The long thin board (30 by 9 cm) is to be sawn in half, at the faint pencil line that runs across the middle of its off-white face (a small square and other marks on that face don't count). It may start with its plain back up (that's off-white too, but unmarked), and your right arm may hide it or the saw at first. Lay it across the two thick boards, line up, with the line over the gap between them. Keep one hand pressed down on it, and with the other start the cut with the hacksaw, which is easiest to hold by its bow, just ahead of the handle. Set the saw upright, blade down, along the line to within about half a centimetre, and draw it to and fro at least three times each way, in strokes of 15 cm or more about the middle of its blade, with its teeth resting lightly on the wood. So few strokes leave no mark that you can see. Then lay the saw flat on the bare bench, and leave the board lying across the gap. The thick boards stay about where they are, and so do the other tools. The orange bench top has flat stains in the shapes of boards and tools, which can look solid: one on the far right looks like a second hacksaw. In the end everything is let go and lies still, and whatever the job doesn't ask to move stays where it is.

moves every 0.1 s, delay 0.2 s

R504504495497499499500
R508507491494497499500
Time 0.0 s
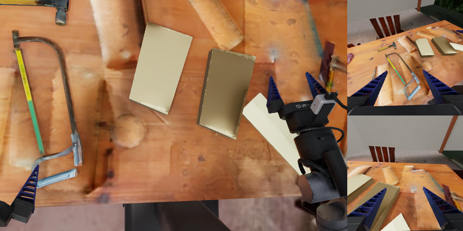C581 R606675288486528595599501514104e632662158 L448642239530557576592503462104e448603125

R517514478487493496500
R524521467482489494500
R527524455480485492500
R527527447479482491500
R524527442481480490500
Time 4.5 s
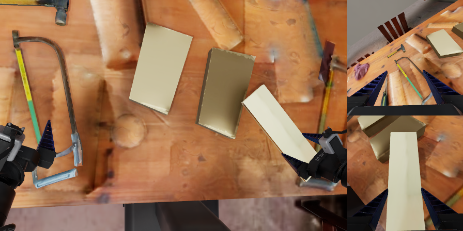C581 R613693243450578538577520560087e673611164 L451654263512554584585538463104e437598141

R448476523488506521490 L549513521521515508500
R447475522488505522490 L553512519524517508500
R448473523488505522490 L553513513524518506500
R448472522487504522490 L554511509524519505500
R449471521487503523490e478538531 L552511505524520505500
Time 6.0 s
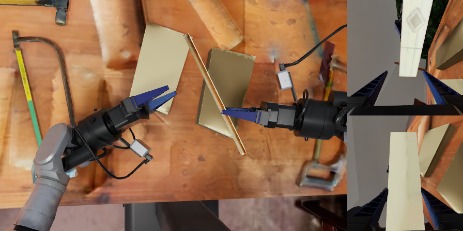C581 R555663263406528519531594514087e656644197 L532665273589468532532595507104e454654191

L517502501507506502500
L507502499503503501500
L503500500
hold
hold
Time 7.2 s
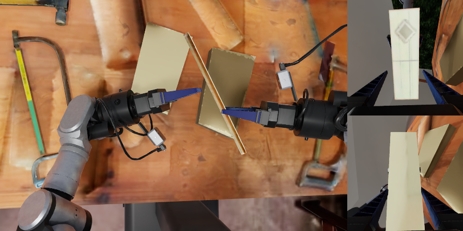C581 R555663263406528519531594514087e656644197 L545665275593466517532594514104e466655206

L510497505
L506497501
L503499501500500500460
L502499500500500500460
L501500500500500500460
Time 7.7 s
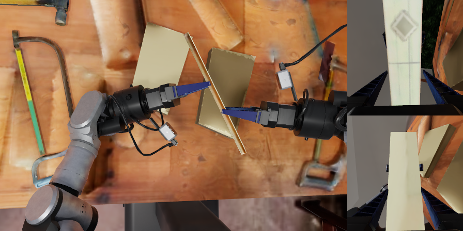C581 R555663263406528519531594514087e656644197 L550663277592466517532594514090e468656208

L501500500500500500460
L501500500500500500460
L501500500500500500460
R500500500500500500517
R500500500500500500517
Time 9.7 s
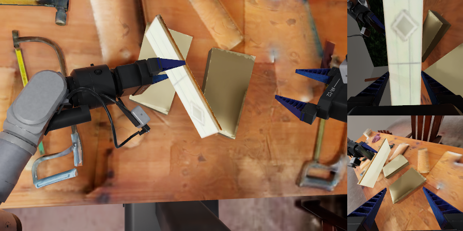C581 R595656280438563546570519568103e670620194 L527669287591535522469593480088e442622212

R510502500507499492500 L485509510486494524490
R505501500503500496500 L491509508486493522490
R501502498 L494511507486492522490
R501502499 L501514505485491521490
L506514505485489519490
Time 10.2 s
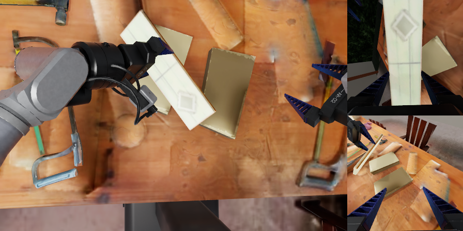C581 R600656281446564554571500571103e672617189 L520675291566574515441563449088e448602223

L513516503485487518490
L517518502485485517490
L524519499485483515490
L528520499486481514490
L530519497488483512490
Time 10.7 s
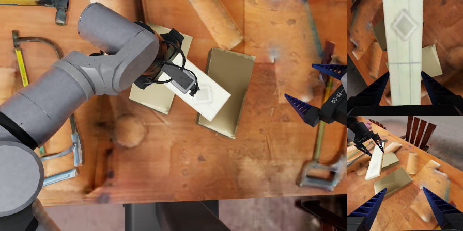C581 R600656281446564554571500571103e672617189 L529684291537593501446523419088e469597237

L529517497490484510490
L520512500493488506490
L512507501496493503490
L502503502499496502490
hold
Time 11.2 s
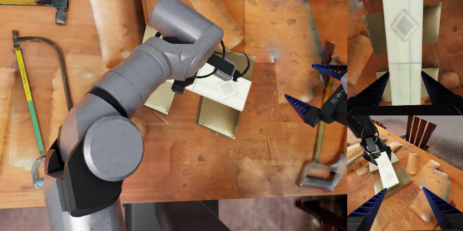C581 R600656281446564554571500571103e672617189 L542692290525597492466501406088e491600244

hold
L498500502
L498500502
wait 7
L500503500
L500506500
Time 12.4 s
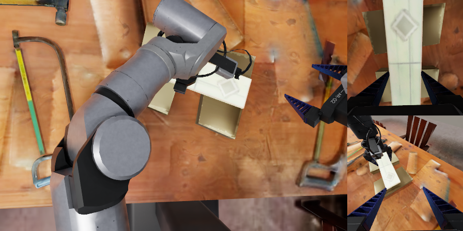C581 R601656281446564554571500571103e672617189 L542692290524597492466500406088e493602244

L500513499
L502518498499501501490
L501518498
L501515498
L500510499
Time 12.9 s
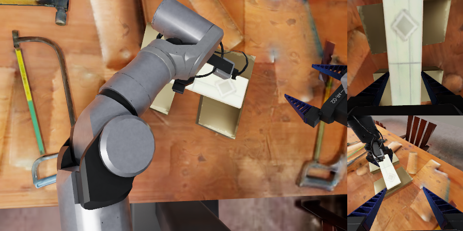C581 R601656281446564554571500571103e672617189 L542698290523597492466500406088e494605244

L501506498
L501503499500500500517
L502502498500501500517
L502499498499501500513
L502496497
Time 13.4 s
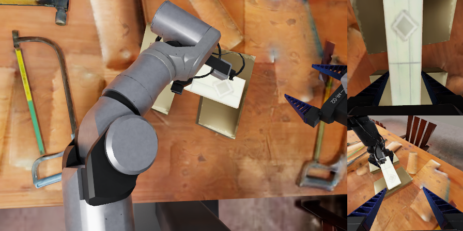C581 R601656281446564554571500571103e672617189 L541701291523597492466500406101e494606244

L499487497500498497500
L495479496500497495500
L484476494499492488500
L479478491499488481500
L466486488499482477500
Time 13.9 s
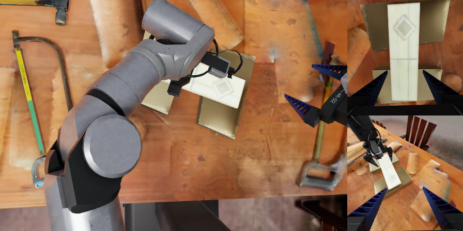C581 R601656281446564554571500571103e672617189 L539692290533594494473504404103e482603241

L465490483499479474500
L459494482499477475500
L460495482499476476500
L459498482499474478494
L458500483499472480494
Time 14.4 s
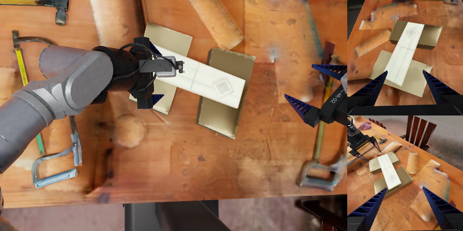C581 R601656281446564554571500571103e672617189 L518686285569570519517510402103e446603221

L458502483499470483488
L458504483498469485490
L463506482497471488487
L476505487498482494491
L478504488498482495495
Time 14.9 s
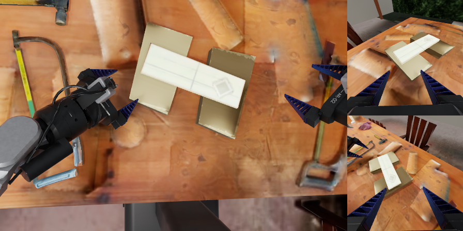C581 R601656281446564554571500571103e672617189 L496686278565548558567498426085e430609192

L484501494499485496500
L477507487496480496491
L466507488496470496491
L462513482494466497489
L463512484494465500493
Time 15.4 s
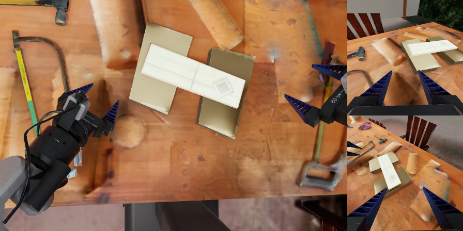C581 R601656281446564554571500571103e672617189 L482689273541548577590491457073e431619170

L465512485493466502500
L468512485492467503500
L473512488492471504500
L480510491492475503500
L488507495495483502500
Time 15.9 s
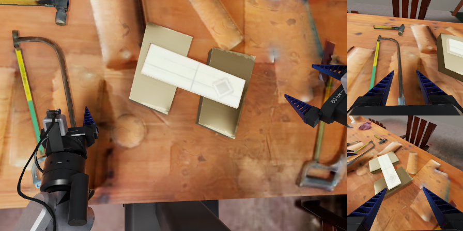C581 R601656281446564554571500571103e672617189 L462697264487561578598496520066e444639151

L496503498498491501500e516519506
L499502499499496500500
hold
hold
hold
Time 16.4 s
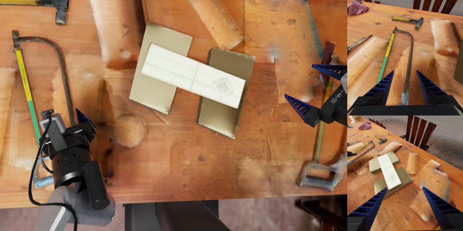C581 R601656281446564554571500571103e672617189 L458700262472564571593500536066e452650153

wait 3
L500504500
L500508500
L501517500
L501524500499499500500
L501524499
L501520500
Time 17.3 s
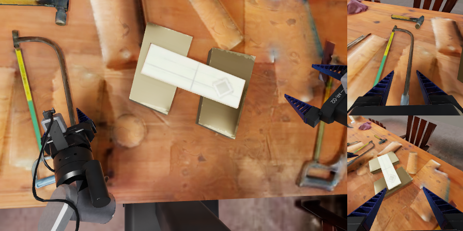C581 R601656281446564554571500571103e672617189 L458706263471564571593501537066e454651153

L500513500
L500508499
L501503500501500500460e505503498
L501502500500500500460
L500501499500500500460
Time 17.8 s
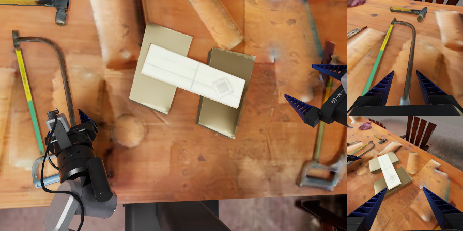C581 R601656281446564554571500571103e672617189 L459712263471564571593500537052e456653153

L499500499500500500466
L500500499500500500467
L500500500500500500467
R495504500501500501500 L500497499
R490509501502501502500 L500494499
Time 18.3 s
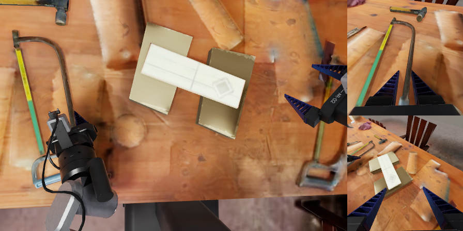C581 R601656281446564554571500571103e672619189 L459712263471564571593501537035e457654153

R476522501504503504484 L500482501
R466531501505504505484 L499471502
R455540498505505506471 L505461512501503496490
R451543501506507507478 L510457519501504492490
R446544499505507507483 L517457529502506488490e482491527
